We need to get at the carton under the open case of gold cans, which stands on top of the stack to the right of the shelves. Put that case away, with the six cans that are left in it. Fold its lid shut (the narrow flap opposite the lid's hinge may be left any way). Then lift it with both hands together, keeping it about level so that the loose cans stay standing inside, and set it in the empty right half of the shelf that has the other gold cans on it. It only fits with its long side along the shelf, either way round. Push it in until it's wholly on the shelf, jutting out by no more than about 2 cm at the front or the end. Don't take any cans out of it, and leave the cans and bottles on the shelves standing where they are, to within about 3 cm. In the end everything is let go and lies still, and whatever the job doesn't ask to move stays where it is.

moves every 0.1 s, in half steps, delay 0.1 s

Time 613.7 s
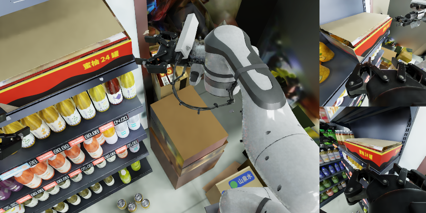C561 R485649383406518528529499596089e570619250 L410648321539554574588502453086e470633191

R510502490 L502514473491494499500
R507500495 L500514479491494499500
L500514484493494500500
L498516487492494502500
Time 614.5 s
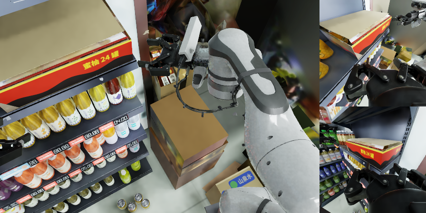C561 R486650382406518528529500596089e570619248 L410649318538556573589500454089e472634189

L499504497
hold
hold
hold
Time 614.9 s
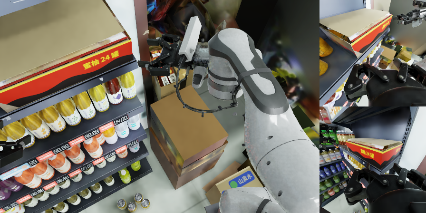C561 R486650382406518528529500596089e570619248 L411650318537557573589500455089e472635189

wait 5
R497498501
R497496501
R497496501
R497498501
hold
hold
hold
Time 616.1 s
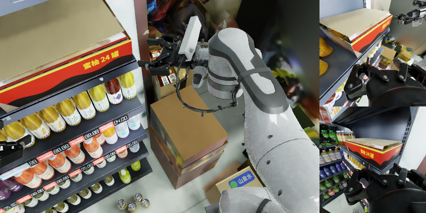C561 R486650382406518528529500596089e570619249 L410650318537557573589500455089e472635189

hold
hold
hold
hold
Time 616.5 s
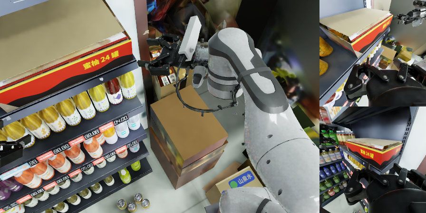C561 R486650382406518528529500596089e570619249 L410650318537557573589500455089e472635189

hold
hold
hold
hold
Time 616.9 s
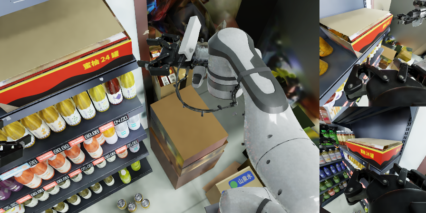C561 R486650382406518528528500596089e570619249 L410650318537557573589500455089e472635189

done
